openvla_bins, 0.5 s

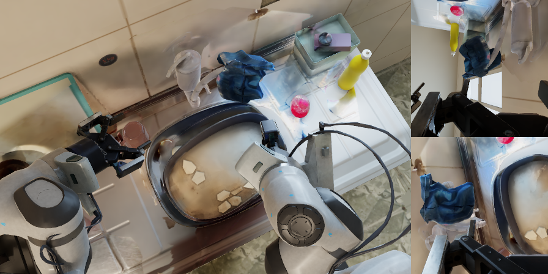R 139 19 965, 0 -33 94, 16 93 32, 88. L -150 -17 937, 63 -44 63, -70 -68 23, 85. Camera 1303, 0 -30 -95

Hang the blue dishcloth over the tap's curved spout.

128 128 128 128 128 128 255 128 128 128 128 128 128 245
